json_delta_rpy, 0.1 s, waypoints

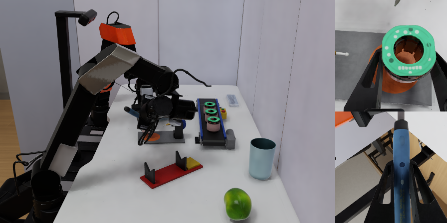R 233 -104 123, -39 76 -52, -12 -61 -79, 15. L 246 -17 47, 12 -81 -58, -99 -16 1, 43. Camera 354 -1099 573, -3 92 -40, 100 4 0

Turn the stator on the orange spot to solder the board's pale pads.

{"right": {"position": {"x": -0.3, "y": -0.3, "z": -0.6}, "rotation": {"roll": 0.4, "pitch": -0.2, "yaw": 0.4}, "grip": 0.00}, "left": {"position": {"x": 8.3, "y": 2.5, "z": -2.3}, "rotation": {"roll": 0.4, "pitch": -0.2, "yaw": -8.3}, "grip": 0.34}}
